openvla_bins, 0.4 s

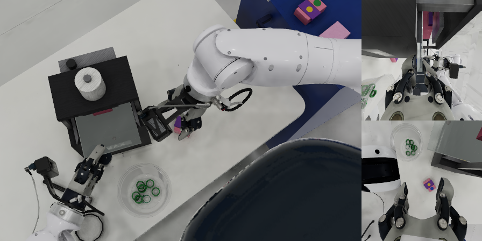R -17 8 886, -38 51 77, -55 -80 26, 70. L -185 66 897, 41 -87 28, 0 -31 -95, 9. Camera 1052, 0 -31 -95

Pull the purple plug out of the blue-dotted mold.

132 127 123 128 123 120 153 128 128 128 128 128 128 76
